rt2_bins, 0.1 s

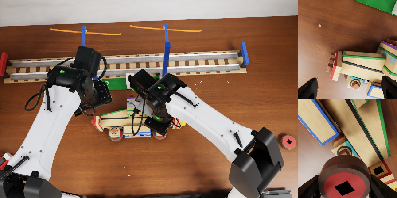R 252 -26 132, -2 -1 -100, 84 -55 -1, 51. L 315 182 175, 17 0 -99, 34 -94 5, 70. Camera 29 22 899, 37 -1 -93, -4 -100 0

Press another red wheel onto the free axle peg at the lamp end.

0 128 129 125 128 127 126 229 128 128 128 128 128 128 65
